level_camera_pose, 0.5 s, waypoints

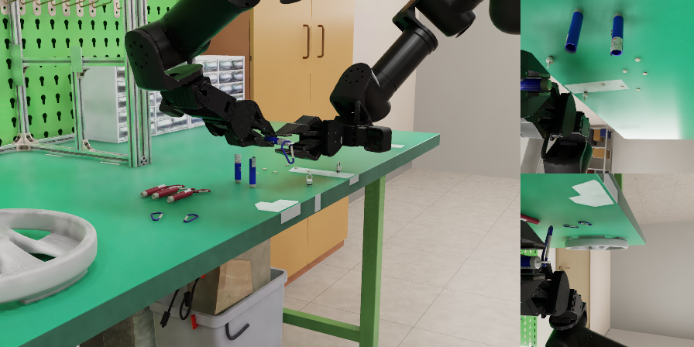R 46 200 1177, -68 0 -74, 0 -100 0, 26. L 12 196 1196, 60 47 65, 32 -88 34, 13. Camera 297, 0 22 98, 100 0 0
R511550544432500426500400500026 L503549549560547565532412534013

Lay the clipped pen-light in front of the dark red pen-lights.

R517550551432500427500400499026 L501548546560547565533412534011
